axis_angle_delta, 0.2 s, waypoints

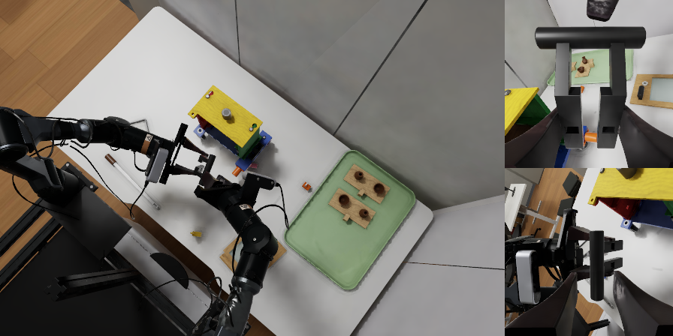R 275 -59 297, 20 81 -55, 40 -58 -71, 34. L 289 14 217, 36 -89 -28, -92 -28 -28, 50. Camera 204 -239 1191, 16 14 -98, 64 -77 0

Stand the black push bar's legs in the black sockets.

right position: 0.2 1.4 -1.3; rotation: 0.42 0.37 -0.83 0.7; gripper: 3.5
left position: 0.3 0.1 0.4; rotation: -0.66 -0.70 0.29 0.8; gripper: 0.9
